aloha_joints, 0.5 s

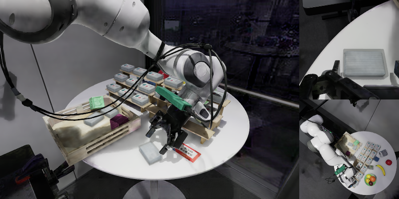R joints -14 51 -7 -74 1 79 -6, 495 -190 42, -70 18 -69, 24 97 0, 83. Camera 200 -490 453, 60 64 -49, 73 -69 -1
[-0.249, 0.889, -0.120, -1.293, 0.009, 1.387, -0.100, 0.99]

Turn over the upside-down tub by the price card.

[-0.247, 0.864, -0.120, -1.350, 0.008, 1.438, -0.103, 1.00]
